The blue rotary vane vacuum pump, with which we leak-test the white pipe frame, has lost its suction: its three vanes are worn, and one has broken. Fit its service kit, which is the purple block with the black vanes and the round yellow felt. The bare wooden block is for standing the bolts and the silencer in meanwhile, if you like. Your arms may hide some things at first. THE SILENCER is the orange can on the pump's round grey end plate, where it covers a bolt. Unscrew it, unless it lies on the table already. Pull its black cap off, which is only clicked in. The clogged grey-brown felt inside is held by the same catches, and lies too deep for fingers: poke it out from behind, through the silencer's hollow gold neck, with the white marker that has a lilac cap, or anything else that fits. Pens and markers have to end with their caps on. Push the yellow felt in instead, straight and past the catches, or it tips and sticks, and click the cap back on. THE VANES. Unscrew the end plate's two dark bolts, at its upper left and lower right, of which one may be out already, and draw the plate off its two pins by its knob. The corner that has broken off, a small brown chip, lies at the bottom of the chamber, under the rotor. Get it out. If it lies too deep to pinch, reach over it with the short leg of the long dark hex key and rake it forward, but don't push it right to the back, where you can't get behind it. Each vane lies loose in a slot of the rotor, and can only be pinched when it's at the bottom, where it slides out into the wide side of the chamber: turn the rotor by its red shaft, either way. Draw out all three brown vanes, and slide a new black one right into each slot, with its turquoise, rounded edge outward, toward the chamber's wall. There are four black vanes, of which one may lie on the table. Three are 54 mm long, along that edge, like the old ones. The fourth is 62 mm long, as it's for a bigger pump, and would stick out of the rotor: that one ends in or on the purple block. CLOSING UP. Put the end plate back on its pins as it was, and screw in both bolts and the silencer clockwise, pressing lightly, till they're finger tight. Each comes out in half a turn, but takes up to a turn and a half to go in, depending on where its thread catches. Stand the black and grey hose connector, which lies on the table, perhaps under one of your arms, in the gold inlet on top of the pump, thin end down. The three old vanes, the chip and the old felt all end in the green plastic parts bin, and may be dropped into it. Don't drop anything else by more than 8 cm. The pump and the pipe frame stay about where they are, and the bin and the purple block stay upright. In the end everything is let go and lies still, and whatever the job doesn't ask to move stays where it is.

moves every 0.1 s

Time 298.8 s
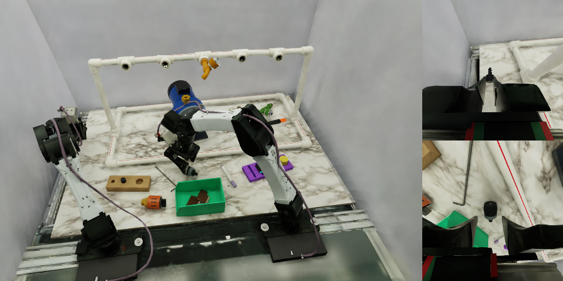C544 R474709430476596512545500589058 L353701484499517599600500501016

R499507502
R500507501
R501506501
R501504500
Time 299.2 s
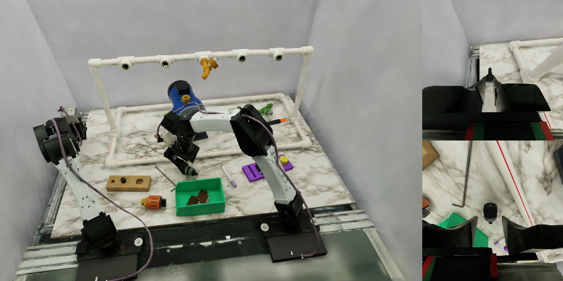C544 R473710430476596512545500589058 L353701484499517599600500501016

hold
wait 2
R501505500
R501510500
R501512500
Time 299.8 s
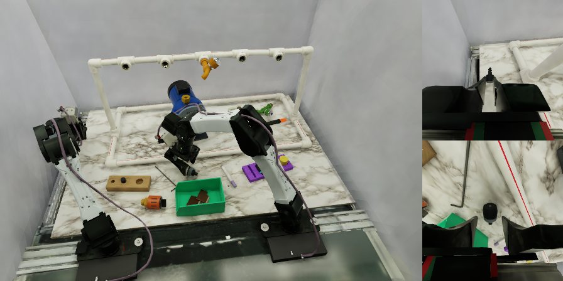C544 R474712430476596512545500589058 L353701484499517599600500501016

R500509501
R498508501
R498507502
R498508501
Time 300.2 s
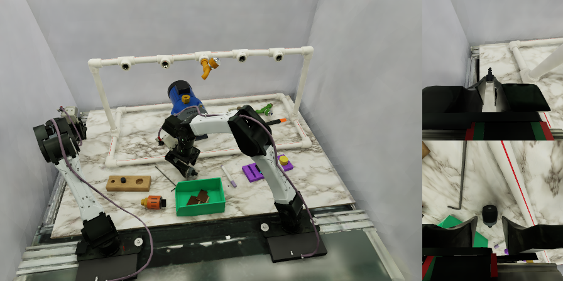C544 R474715430476596512545500589058 L353701484499517599600500501016

R499509501
R499508501
R498505501
R498502501
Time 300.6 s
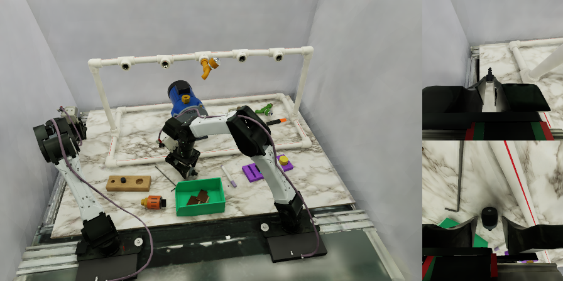C544 R474717430476596512545500589058 L353701484499517599600500501016

hold
hold
hold
R500500500500500500460
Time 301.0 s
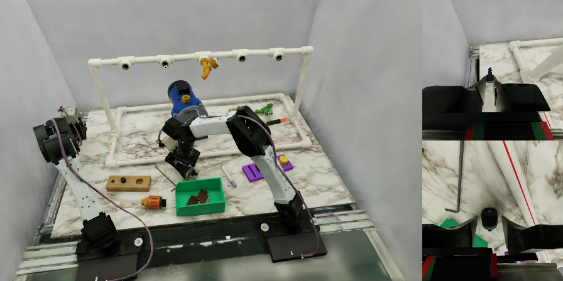C544 R474718430476596512545500589058 L353701484499517599600500501016

R500500500500500500460
R500500500500500500460
R500500500500500500464
R500500500500500500464
